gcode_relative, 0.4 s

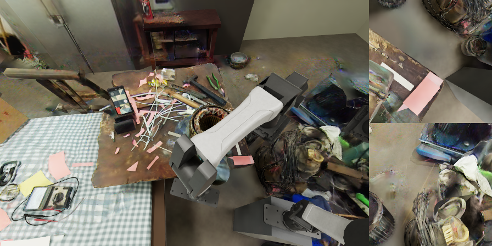R 310 -308 211, 70 -27 -66, -36 -93 1, 46. L 182 26 226, 22 -27 -94, -52 -85 12, 49. Camera -122 191 728, 51 15 -84, 27 -96 -1

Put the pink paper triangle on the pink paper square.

T2 G91 G1 X13.7 Y40.3 Z30.1 A-4.0 B-2.9 C15.8 S50.3
